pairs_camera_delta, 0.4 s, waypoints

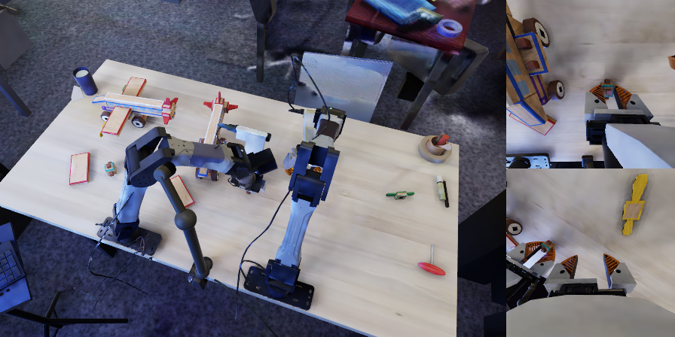R 165 15 1157, -30 57 76, 94 2 35, 71. L -9 59 1160, 11 25 96, 94 30 -18, 31. Camera 1037, 0 -53 -85

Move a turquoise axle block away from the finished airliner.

R: position x=+0 y=+0 z=+0 grip=+1 | L: position x=+0 y=-2 z=-3 rotation rx=+0.1 ry=+0.0 rz=-0.1 grip=+21
